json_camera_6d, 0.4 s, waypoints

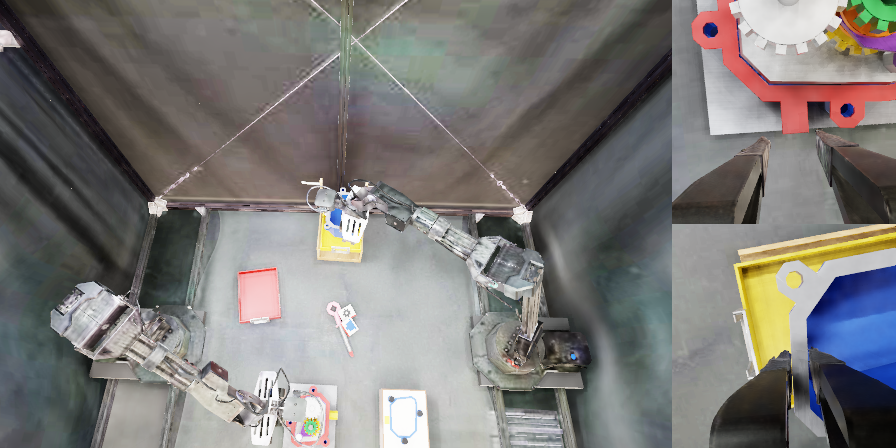R 19 11 1061, -35 35 87, 18 -88 43, 8. L -128 452 965, 37 41 83, -4 90 -43, 24. Camera 1135, 1 -44 -90
{"right": {"position": [0.019, 0.011, 1.061], "rotation": [-0.918, -0.312, -0.244, 0.185, -0.883, 0.432], "gripper": 0.008}, "left": {"position": [-0.128, 0.452, 0.965], "rotation": [0.928, -0.125, -0.351, -0.040, 0.904, -0.427], "gripper": 0.024}}

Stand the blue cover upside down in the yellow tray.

{"right": {"position": [0.018, 0.013, 1.065], "rotation": [-0.918, -0.312, -0.246, 0.185, -0.883, 0.431], "gripper": 0.000}, "left": {"position": [-0.128, 0.452, 0.965], "rotation": [0.928, -0.125, -0.351, -0.040, 0.904, -0.427], "gripper": 0.023}}
